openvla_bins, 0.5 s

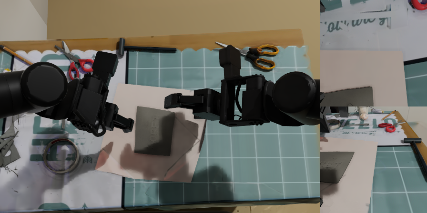R 40 7 835, -74 10 67, 67 23 71, 106. L -137 44 856, 2 27 96, 98 20 -8, 107. Camera 872, -2 -27 -96

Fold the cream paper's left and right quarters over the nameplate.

150 140 148 116 213 116 255 128 128 128 128 128 128 255
